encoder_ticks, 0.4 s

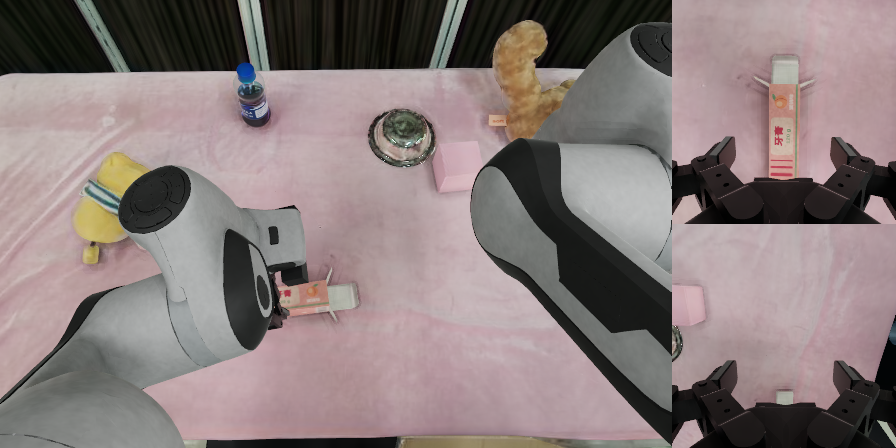R joints 6 -23 -2 -150 3 126 38, 391 -213 241, -1 5 -100, -99 -17 1, 85. L joints 21 -21 -49 -162 -53 146 53, 339 86 131, 5 -23 -97, -98 -18 -1, 85. Camera 145 5 832, 38 0 -92, 4 -100 1
2113,1781,2031,337,2079,3486,2479,85,2286,1810,1491,200,1448,3713,2649,85

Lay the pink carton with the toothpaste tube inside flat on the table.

2113,1781,2031,337,2079,3486,2480,85,2278,1810,1497,200,1448,3710,2649,85
